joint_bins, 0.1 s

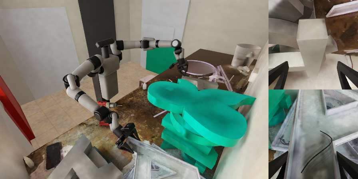R joints -49 75 -49 -88 80 12 -2, 579 -428 188, 87 5 -49, 7 -100 2, 68. L joints -86 37 -53 -49 -75 -68 -27, 589 311 296, 47 9 -88, -14 99 3, 78. Camera 793 -752 804, -47 68 -56, 83 56 0

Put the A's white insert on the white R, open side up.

129 123 130 133 125 128 127 78 128 128 128 128 128 128 128 222
